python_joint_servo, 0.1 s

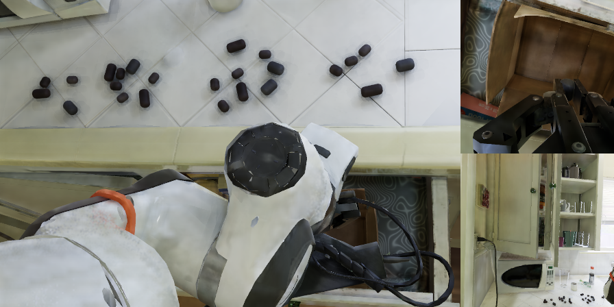R joints -21 15 -16 -147 15 163 -39, 341 -284 -71, 0 -1 -100, 20 98 -1, 16. Camera 174 -311 711, 38 11 -92, -35 -90 -26
arm.servo_j([-0.360, 0.261, -0.281, -2.572, 0.263, 2.841, -0.685])
arm.gripper.move(0.016)

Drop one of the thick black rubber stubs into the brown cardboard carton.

arm.servo_j([-0.363, 0.265, -0.280, -2.560, 0.267, 2.822, -0.689])
arm.gripper.move(0.000)
